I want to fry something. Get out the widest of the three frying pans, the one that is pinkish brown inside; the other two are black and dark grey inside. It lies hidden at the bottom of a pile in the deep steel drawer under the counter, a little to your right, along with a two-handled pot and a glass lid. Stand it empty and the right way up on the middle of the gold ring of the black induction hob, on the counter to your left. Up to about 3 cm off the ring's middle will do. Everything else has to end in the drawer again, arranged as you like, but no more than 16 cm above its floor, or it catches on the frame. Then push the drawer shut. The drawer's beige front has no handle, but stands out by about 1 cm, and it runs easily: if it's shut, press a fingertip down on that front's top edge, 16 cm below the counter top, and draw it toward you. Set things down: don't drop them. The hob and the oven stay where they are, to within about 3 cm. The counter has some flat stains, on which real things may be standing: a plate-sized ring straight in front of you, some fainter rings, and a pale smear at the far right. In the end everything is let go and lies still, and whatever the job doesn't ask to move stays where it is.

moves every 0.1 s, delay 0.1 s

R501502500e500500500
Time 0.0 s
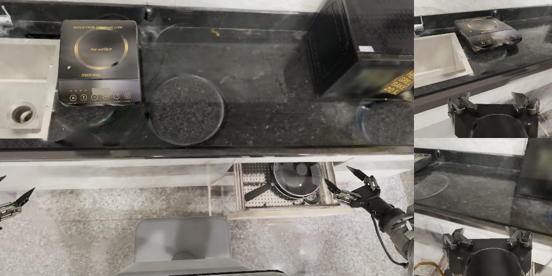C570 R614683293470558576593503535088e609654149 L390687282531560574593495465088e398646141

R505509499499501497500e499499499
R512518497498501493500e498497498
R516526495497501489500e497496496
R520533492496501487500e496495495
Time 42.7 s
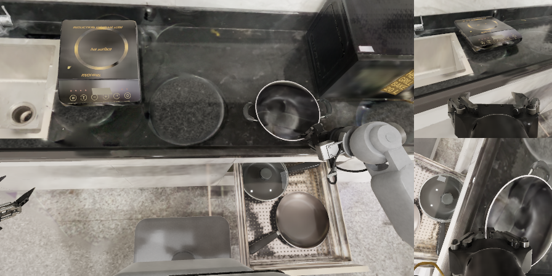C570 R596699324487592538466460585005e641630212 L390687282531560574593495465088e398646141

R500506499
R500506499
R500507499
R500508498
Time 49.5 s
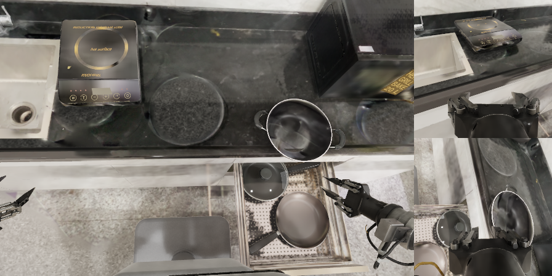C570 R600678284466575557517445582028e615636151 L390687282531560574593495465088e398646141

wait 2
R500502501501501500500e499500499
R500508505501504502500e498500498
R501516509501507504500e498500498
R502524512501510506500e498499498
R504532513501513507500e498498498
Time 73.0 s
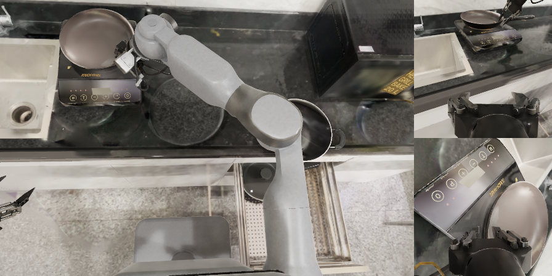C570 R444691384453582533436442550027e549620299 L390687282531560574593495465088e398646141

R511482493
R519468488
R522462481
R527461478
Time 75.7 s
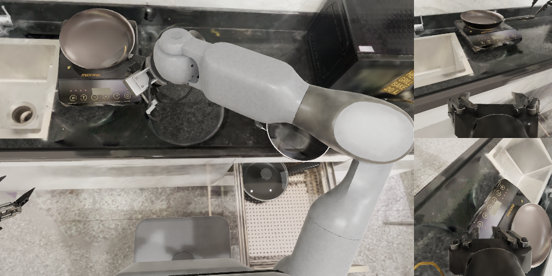C570 R460671347454585525445450567027e572583283 L390687282531560574593495465088e398646141

R538522481494517496500e494466474
R547521486494520495500e493466471
R557521489495523494500e493467469
R566518492496526494500e493469467
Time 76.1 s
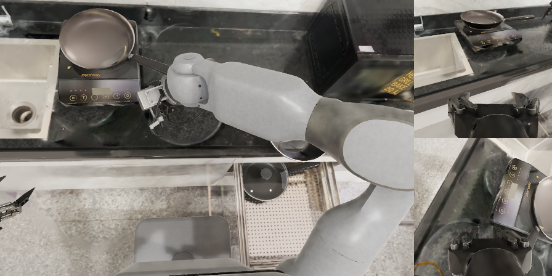C570 R479681340467590528467461586027e569568271 L390687282531560574593495465088e398646141

R574515491497528493500e494471465
R580511491498530493500e494473464
R584508488499530493500e494475463
R587505485499531493500e494478463
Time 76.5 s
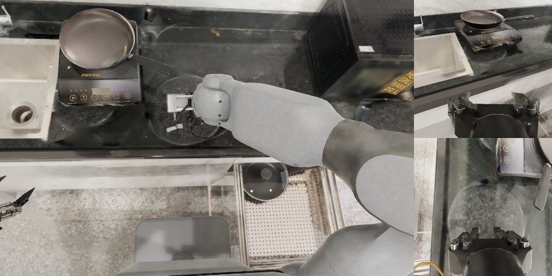C570 R507685337485593534499466594027e567558259 L390687282531560574593495465088e398646141

R586501480499531494500e494480464
R583498476500530494500e495483464
R578496472501528494500e496486466
R571496469500527495500e496488468
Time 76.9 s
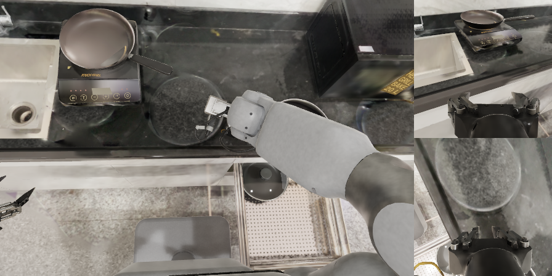C570 R541686329509593535537465586027e565551245 L390687282531560574593495465088e398646141

R562496467500525497500e496490471
R552496468500521497500e496492474
R543496469500518497500e497494478
R533497475500515498500e498496482
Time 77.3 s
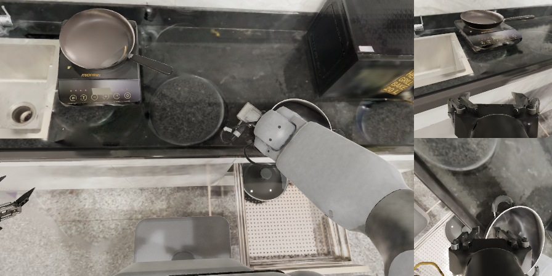C570 R568684314525593528564462567027e563547233 L390687282531560574593495465088e398646141

R523498481500511499500e498497487
R514498489500506499500e499498492
R506499496e500499496
hold
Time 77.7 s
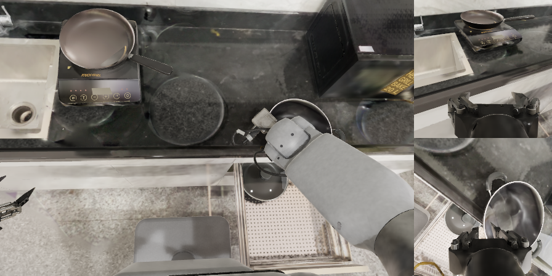C570 R574683309529592525570462560027e563546229 L390687282531560574593495465088e398646141

hold
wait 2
R501501500500500500495
R501503501500500500495
R502505501
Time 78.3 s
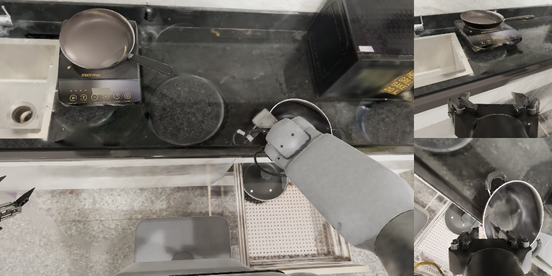C570 R574684309529592525570462560025e563546229 L390687282531560574593495465088e398646141

R502505501
R501505501
R501505501
R501505501e508502505
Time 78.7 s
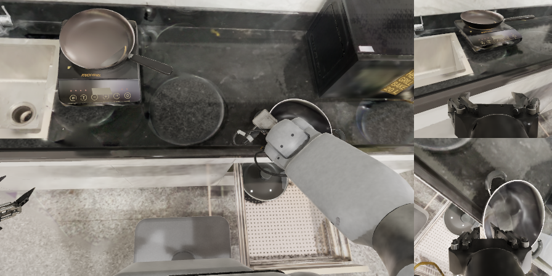C570 R575685309529592525570461560023e563546231 L390687282531560574593495465088e398646141

R501505500e509502505
R500506500
R500505501
R501505501
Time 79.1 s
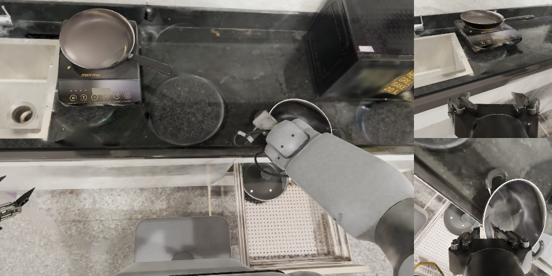C570 R575687309529592525570461560023e565547233 L390687282531560574593495465088e398646141

R501505501
R501505501
R501505501
R502505501
